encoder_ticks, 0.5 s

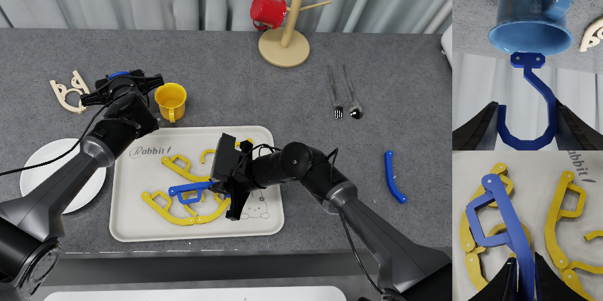R joints 28 86 -60 43 48 -72, 273 -45 77, 14 64 -76, 97 -24 -2, 13. L joints -32 110 -93 50 50 105, 501 158 136, 80 26 -54, -32 95 -2, 46. Camera 12 -16 745, 45 -7 -89, -5 -100 6
2368,3022,1367,2536,2593,1227,13,1684,3300,990,2614,2611,3241,46

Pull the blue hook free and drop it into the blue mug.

2368,3022,1367,2536,2593,1227,0,1685,3337,993,2612,2611,3236,2
